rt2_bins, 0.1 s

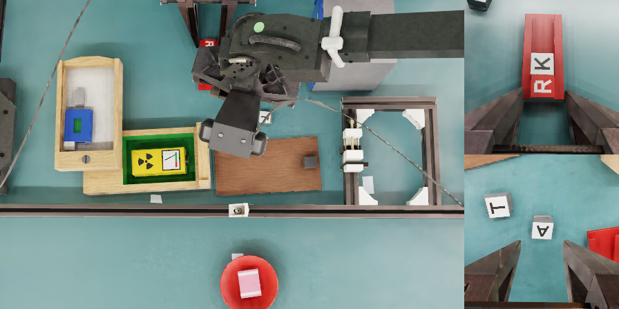R 73 4 47, 0 -1 -100, 25 97 -1, 34. L 174 65 13, -79 0 -61, 1 100 0, 32. Camera -162 14 804, 18 1 -98, 1 -100 -1

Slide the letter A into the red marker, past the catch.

0 128 128 125 128 128 128 123 128 128 128 128 128 128 255
